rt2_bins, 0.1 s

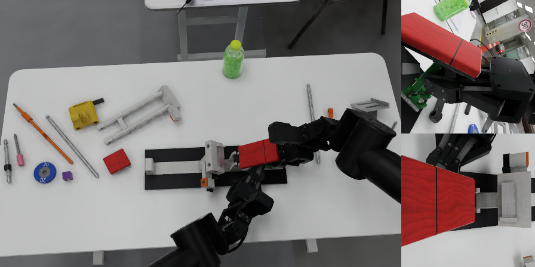R 478 -192 75, 1 51 -86, 100 -2 -1, 23. L 454 -151 62, 84 -48 -24, -53 -77 -34, 0. Camera 154 25 1107, 37 -2 -93, -6 -100 0

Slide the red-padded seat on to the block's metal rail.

0 128 128 128 128 128 128 196 128 128 128 128 128 128 255
